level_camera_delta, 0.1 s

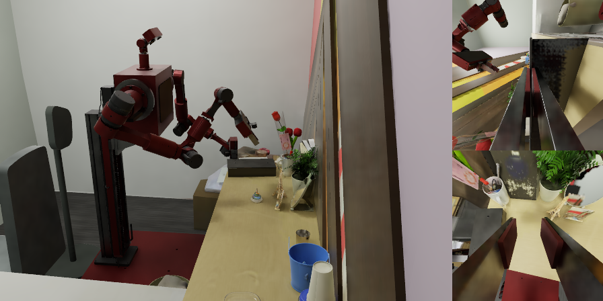R 140 637 1877, 58 81 8, 4 8 -100, 28. L 46 829 2139, 2 0 -100, 0 100 0, 2. Camera 882, 0 34 94, 100 0 0

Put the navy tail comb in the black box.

R500500500500500500499 L500500500500500501498
